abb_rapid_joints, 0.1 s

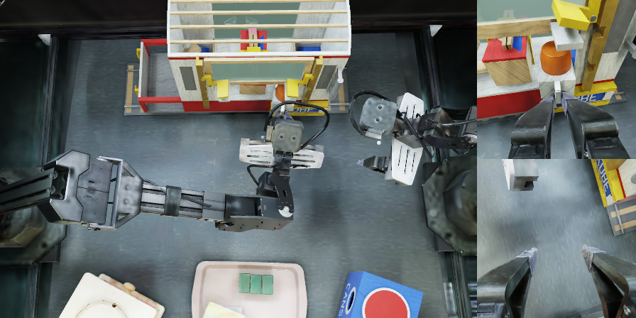R joints -24 -37 51 6 44 -11, 88 -220 163, 13 49 -86, 96 -27 0, 47. L joints -4 43 -20 -106 -81 67, 168 -73 129, 94 -12 -32, -13 -99 1, 6. Camera -147 20 976, 26 -1 -96, -2 -100 0
T_ROB_R: MoveAbsJ [-24.0,-36.9,51.4,6.5,44.4,-10.9], vmax, fine, tool0;
T_ROB_R: g_MoveTo 47.4;
T_ROB_L: MoveAbsJ [-3.7,43.1,-19.6,-106.0,-80.9,67.3], vmax, fine, tool0;
T_ROB_L: g_MoveTo 5.8;

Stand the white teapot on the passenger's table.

T_ROB_R: g_MoveTo 47.9;
T_ROB_L: MoveAbsJ [-1.0,42.0,-18.6,-105.1,-78.3,68.0], vmax, fine, tool0;
T_ROB_L: g_MoveTo 0.0;
